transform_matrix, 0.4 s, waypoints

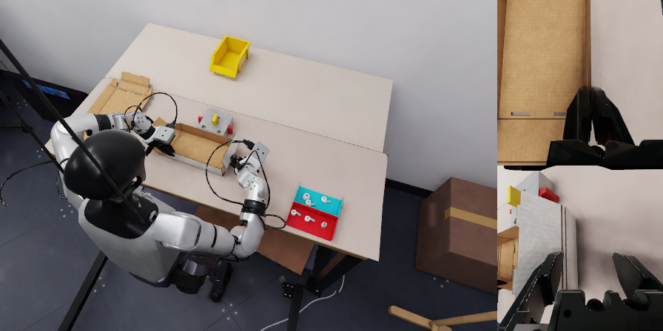R 333 -132 50, 56 43 -70, -3 -84 -54, 55. L 283 98 40, 2 -58 -82, -100 -2 -1, 3. Camera -145 -360 937, 46 19 -86, 38 -92 0
right matrix: 0.825 -0.030 0.564 0.333 -0.326 -0.841 0.432 -0.132 0.461 -0.540 -0.704 0.050; gripper: 0.055
left matrix: 0.010 -1.000 0.020 0.283 -0.816 -0.019 -0.577 0.098 0.578 -0.011 -0.816 0.040; gripper: 0.003

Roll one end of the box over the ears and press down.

right matrix: 0.826 -0.004 0.564 0.334 -0.318 -0.829 0.461 -0.092 0.466 -0.560 -0.686 0.054; gripper: 0.039
left matrix: 0.012 -1.000 0.016 0.282 -0.817 -0.019 -0.576 0.097 0.576 -0.006 -0.817 0.040; gripper: 0.000
